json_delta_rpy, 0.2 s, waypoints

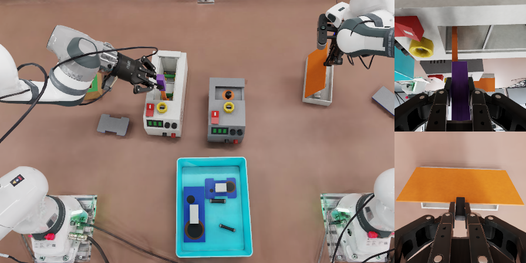R 536 -455 154, -4 -6 -100, 98 -18 -2, 15. L 432 164 196, -5 -76 -65, 100 -9 3, 24. Camera -38 27 1054, 32 1 -95, -1 -100 -1

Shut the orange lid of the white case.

{"right": {"position": {"x": -16.2, "y": -28.9, "z": -14.2}, "rotation": {"roll": 7.7, "pitch": -2.8, "yaw": -1.3}, "grip": 0.00}, "left": {"position": {"x": 0.1, "y": -0.1, "z": 0.2}, "grip": 0.00}}
